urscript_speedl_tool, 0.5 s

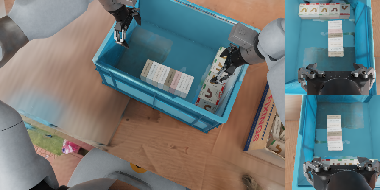R 254 798 343, -26 96 14, 41 -2 91, 101. L -30 799 472, 29 95 -7, -41 5 -91, 101. Camera 1098, 0 95 30, 100 0 0

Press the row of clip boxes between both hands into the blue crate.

halt
